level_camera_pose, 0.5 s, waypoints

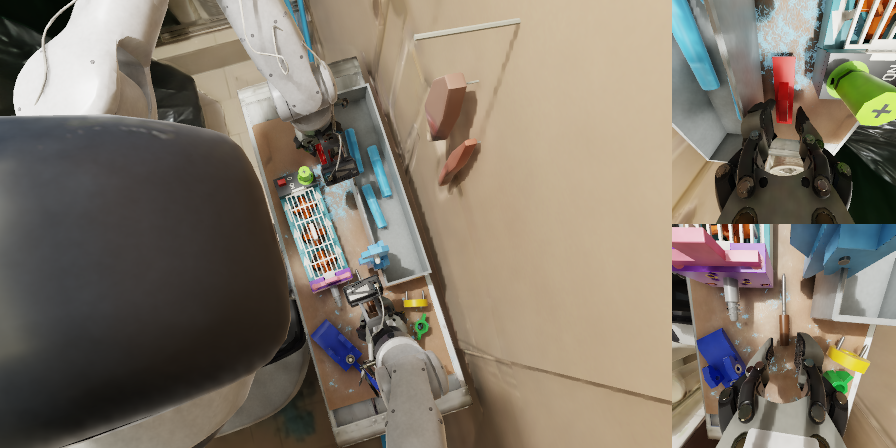R 77 1030 17, -18 86 47, 93 -1 36, 29. L -31 1010 356, 11 99 -5, -93 8 -35, 25. Camera 1056, 0 98 19, 100 0 0
R519758254482586547593499536029 L492753339511599495407508465025

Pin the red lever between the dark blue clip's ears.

R519760256482586548593499536030 L493755339511599495407508465025
